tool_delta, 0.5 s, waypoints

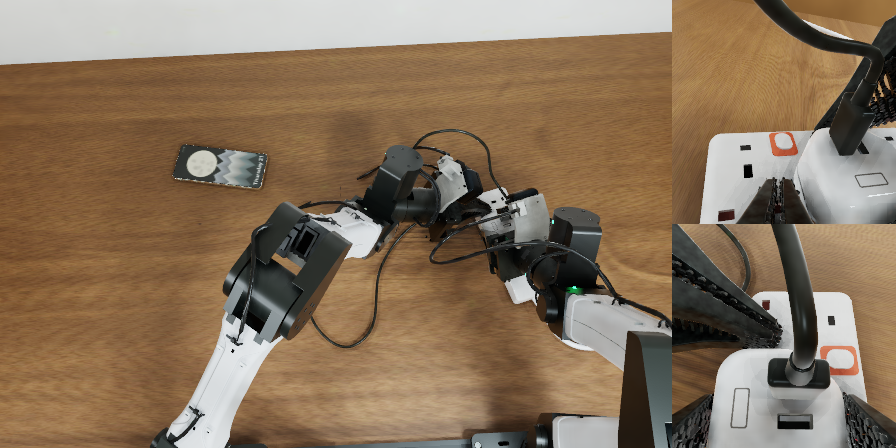R 248 854 344, -24 66 72, 95 1 31, 56. L 219 855 382, 96 27 6, 10 -14 -99, 0. Camera 902, -3 92 39, 100 3 0

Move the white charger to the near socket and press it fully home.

R507501499500503499460 L482497503502498497500
